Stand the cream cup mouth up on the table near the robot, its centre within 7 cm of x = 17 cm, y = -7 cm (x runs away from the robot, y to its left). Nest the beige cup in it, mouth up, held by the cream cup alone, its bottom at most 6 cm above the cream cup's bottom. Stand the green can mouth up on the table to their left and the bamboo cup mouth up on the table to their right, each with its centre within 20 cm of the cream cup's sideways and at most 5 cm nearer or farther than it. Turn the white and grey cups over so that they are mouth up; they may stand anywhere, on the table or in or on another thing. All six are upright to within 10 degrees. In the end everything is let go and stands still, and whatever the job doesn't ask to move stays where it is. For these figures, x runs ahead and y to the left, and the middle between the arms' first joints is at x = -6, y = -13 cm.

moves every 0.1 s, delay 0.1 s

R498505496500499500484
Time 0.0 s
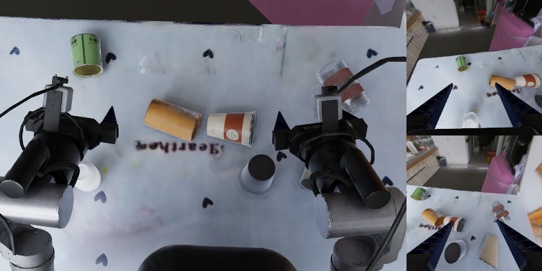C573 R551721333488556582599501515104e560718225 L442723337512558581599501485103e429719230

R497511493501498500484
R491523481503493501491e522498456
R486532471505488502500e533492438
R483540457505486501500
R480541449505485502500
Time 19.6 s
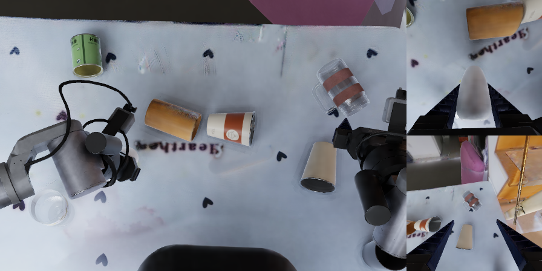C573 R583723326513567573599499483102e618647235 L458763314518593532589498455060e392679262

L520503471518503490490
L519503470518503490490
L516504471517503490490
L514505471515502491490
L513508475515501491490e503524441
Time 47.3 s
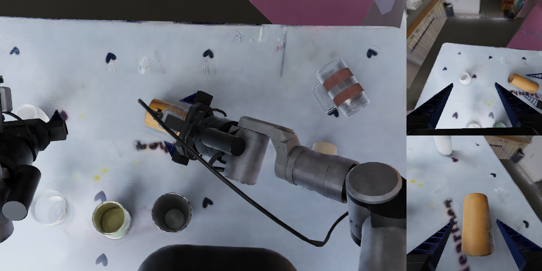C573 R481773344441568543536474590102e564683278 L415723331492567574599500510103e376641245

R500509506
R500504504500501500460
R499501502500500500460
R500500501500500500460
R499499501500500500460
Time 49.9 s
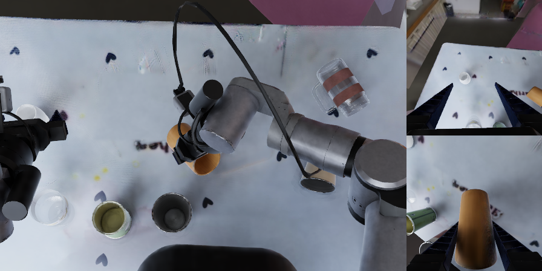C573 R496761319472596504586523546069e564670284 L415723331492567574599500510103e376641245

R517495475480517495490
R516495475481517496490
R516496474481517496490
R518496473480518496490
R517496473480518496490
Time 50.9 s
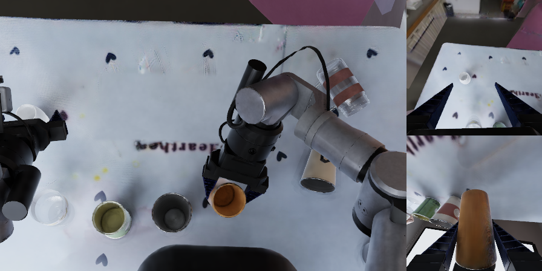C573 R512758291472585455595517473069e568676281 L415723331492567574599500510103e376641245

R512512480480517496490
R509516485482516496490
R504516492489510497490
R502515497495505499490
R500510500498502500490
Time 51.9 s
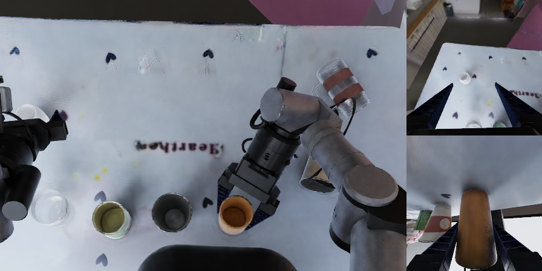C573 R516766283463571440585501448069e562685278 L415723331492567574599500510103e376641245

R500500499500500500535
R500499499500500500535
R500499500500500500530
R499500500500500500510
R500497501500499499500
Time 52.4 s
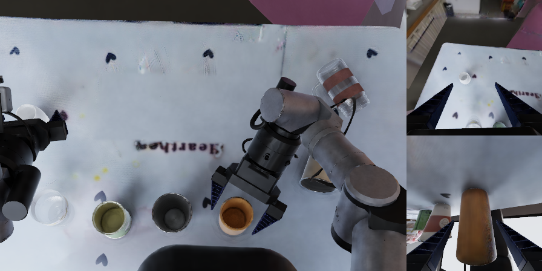C573 R516766283463571440585500448102e562684278 L415723331492567574599500510103e376641245

R501494502500498498500
R503487505504492494500
R505482507507486490500
R508477513512484490500
R512477517515484490500
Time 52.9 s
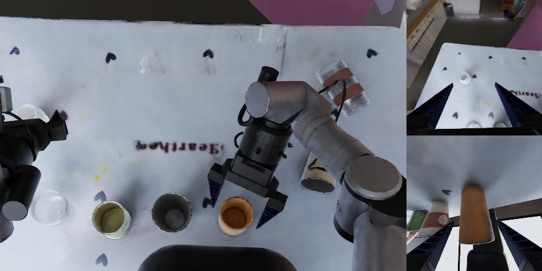C573 R518760285479578441591494459102e563679281 L415723331492567574599500510103e376641245

R515481522519486492500
R515485524521487494500
R520491526523490494500e525469502
R520495525523492495500e526473499
R524498522524493496500
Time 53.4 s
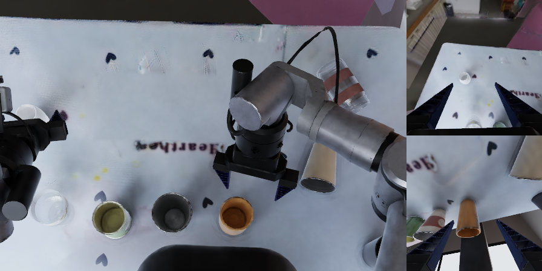C573 R528753298502596471596491475102e573664283 L415723331492567574599500510103e376641245

R524499519524495497500
R527499513524496497500
R529499509524497497500
R530499502523498497500
R531501497523498497500
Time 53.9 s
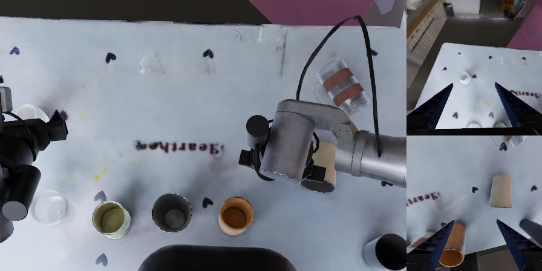C573 R545752308512597521597493475102e591656275 L415723331492567574599500510103e376641245

R530502493522498497500e531508475
R529503489521499498500e529514473
R528504489520500498500
R527507489519500498500
R525511492517501498500
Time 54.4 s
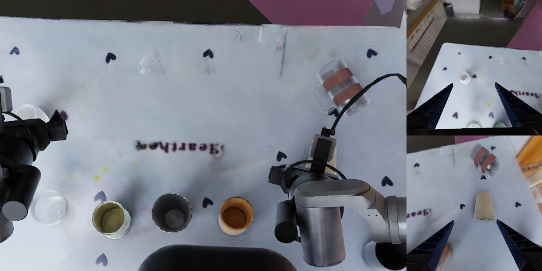C573 R560752308517578560597499474102e603660263 L415723331492567574599500510103e376641245

R524514492516501497500
R515514496510501498500
R508516496503501499500e502519489
R502507501e502511492
R500504499
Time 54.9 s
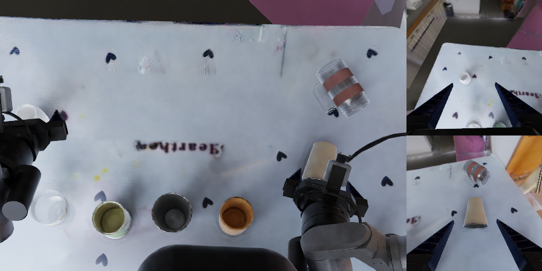C573 R567758307521567571596499473102e606669257 L415723331492567574599500510103e376641245

hold
hold
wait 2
R500507501
R501514502
R503525505
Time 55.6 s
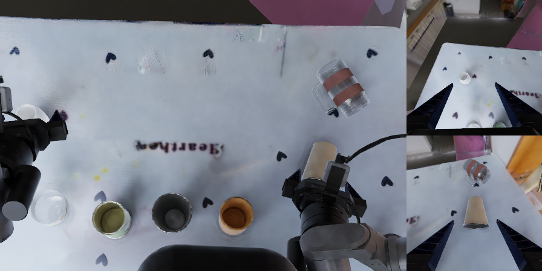C573 R566759307520567571596500473102e605671256 L415723331492567574599500510103e376641245

R503533507500501500500
R504531507e492521496
R504525506e494518495
R504516505
R502510503
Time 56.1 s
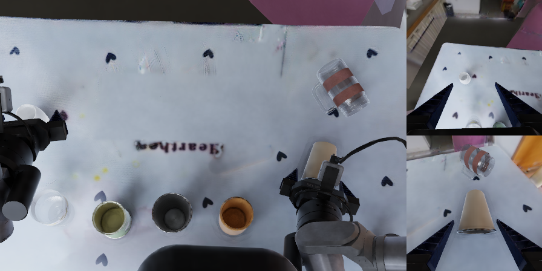C573 R567773311520567571596500472102e602679255 L415723331492567574599500510103e376641245

R501504502500501500460
R500502500500501500460
R500500500500501500460
R501500500499500500460
R501500500499500500460
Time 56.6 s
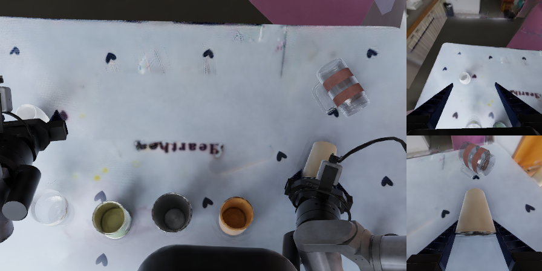C573 R568774311521567571596500472078e601680255 L415723331492567574599500510103e376641245

R500500499500500500460
R500500499
hold
hold
hold
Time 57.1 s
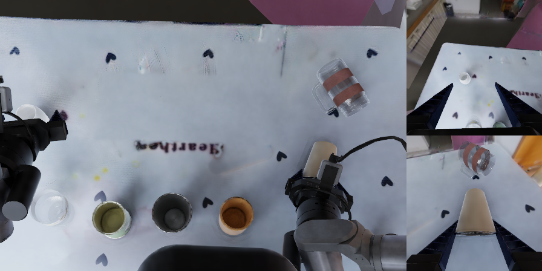C573 R568774311521567571596500472078e601679257 L415723331492567574599500510103e376641245

R500494499499502500490
R500487499498503500490
R488472502493509502490
R477462503489516504490
R454457508487517508490
R444461506484517510490
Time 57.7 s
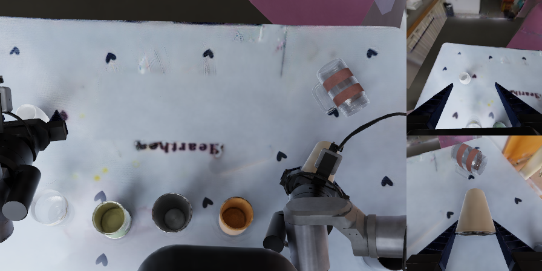C573 R560763309531580552588497452078e596675264 L415723331492567574599500510103e376641245

R438464508484516512490e463497531
R440468508483515513490e463497526
R440470502482513515490
R441469500482511516490
R442470492481509517490
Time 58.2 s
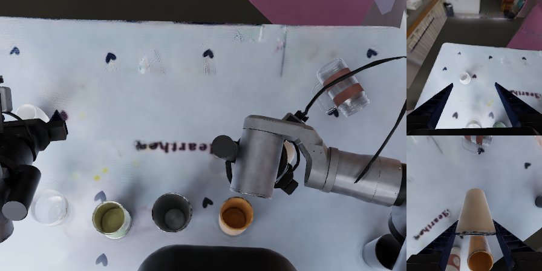C573 R532749309519596519575498434078e581673277 L415723331492567574599500510103e376641245

R443471486481508518490
R445471478481506518490e484491509
R448471473481505519490e489493506
R450472471482503520490
R451474468482502521490
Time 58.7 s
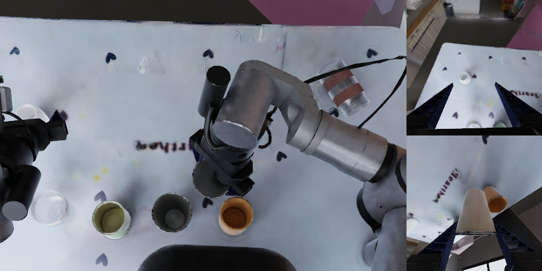C573 R503734298486598484568498427078e572671282 L415723331492567574599500510103e376641245

R456482470482500520490
R461488473483499519490
R472502481489500511490
R482513487495501505490
R491514494
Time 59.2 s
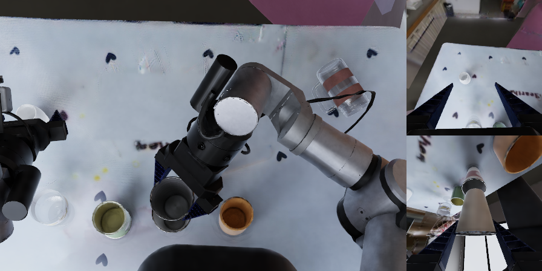C573 R484729286459583461569500427078e567679280 L415723331492567574599500510103e376641245

R497511497
R499505500
hold
hold
hold
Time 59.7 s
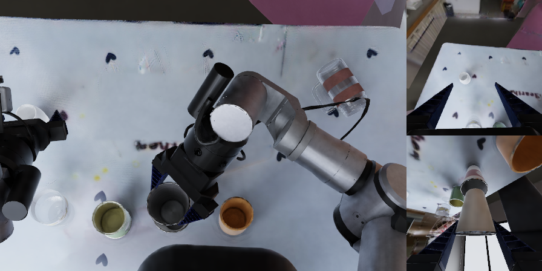C573 R482733285458582461569500427078e566682278 L415723331492567574599500510103e376641245

R499504500
R499507500
R500517499
R499524499
R500529498
R500528499
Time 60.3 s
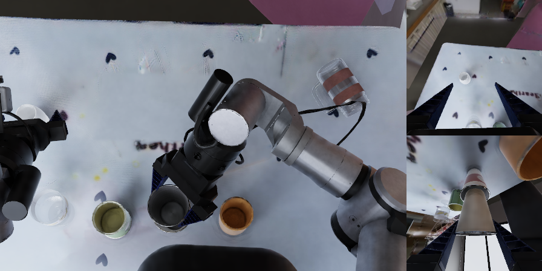C573 R482740285458582461569500427078e566685277 L415723331492567574599500510103e376641245

R501525499
R500522499
R500517500
R500514500
R500509500
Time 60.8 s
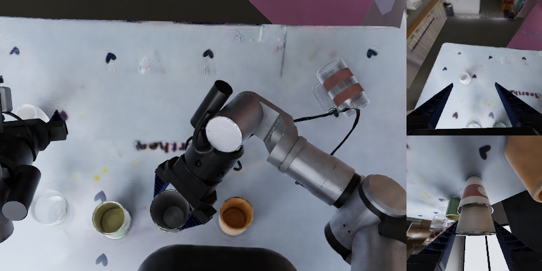C573 R482752285458582461569500427078e564689275 L415723331492567574599500510103e376641245

R500506499
R500502500
hold
hold
hold
R499500500500500500526
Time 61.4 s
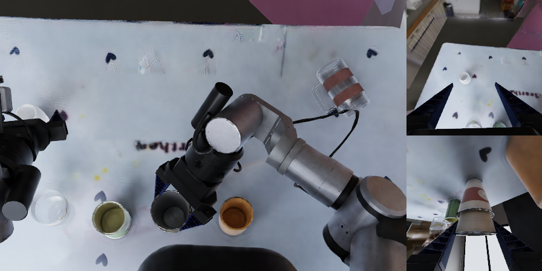C573 R482753285458582461568500427078e563689275 L415723331492567574599500510103e376641245

R499500500500500500526
R500499500500500500522
R500499500501500500505
R501495501
R502491502
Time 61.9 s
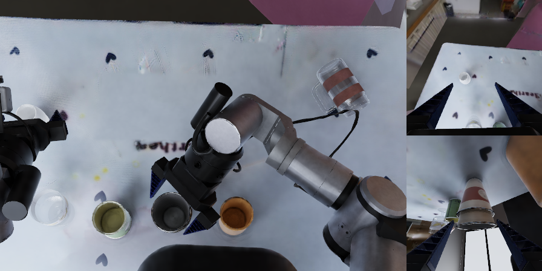C573 R482753285458582461568500427102e564689275 L415723331492567574599500510103e376641245

R504478504
R505467506
R507457508
R508453509
R508453510
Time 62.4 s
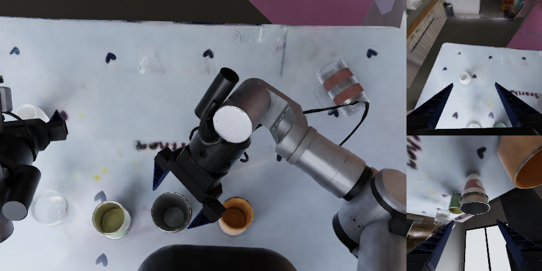C573 R485737287458582461568500427102e567683278 L415723331492567574599500510103e376641245

R507455509
R505467506
R503478504
R503490501
R501495501
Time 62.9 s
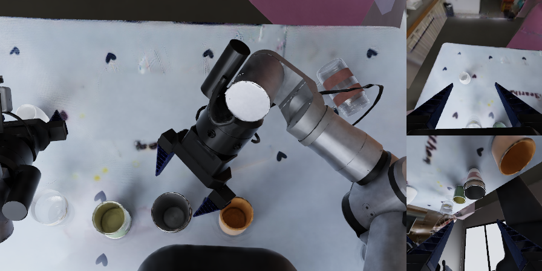C573 R488722290458582461568500427102e569676281 L415723331492567574599500510103e376641245

hold
hold
hold
hold
hold
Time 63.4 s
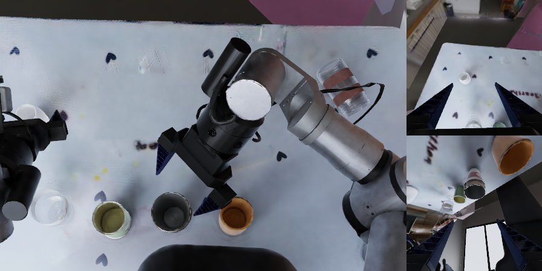C573 R488722290458582461568500427102e569676281 L415723331492567574599500510103e376641245

hold
hold
hold
hold
hold
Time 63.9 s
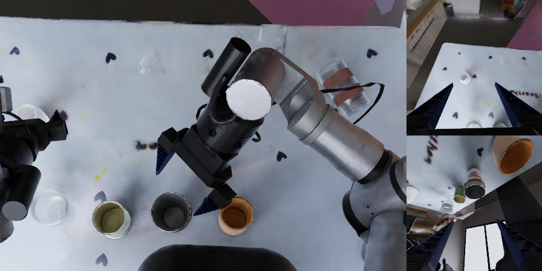C573 R488722290458582461568500427102e569676281 L415723331492567574599500510103e376641245

hold
hold
hold
hold
hold
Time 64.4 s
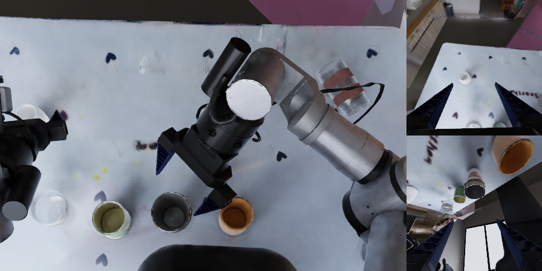C573 R488722290458582461569500427102e569676281 L415723331492567574599500510103e376641245

done
